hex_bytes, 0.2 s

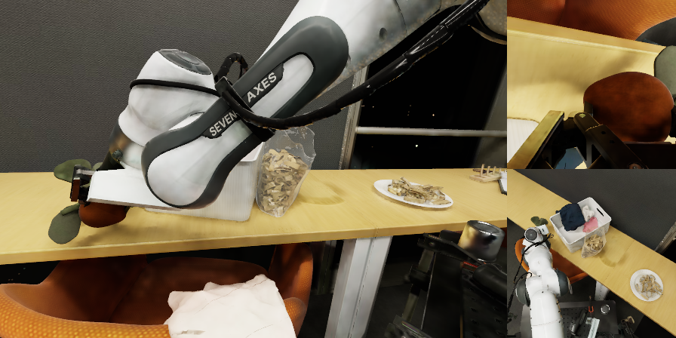R -279 242 438, -55 79 25, -76 -35 -55, 64. Camera 292, 2 31 95, 100 -6 0

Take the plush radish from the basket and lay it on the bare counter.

8407CB885800800800B9C
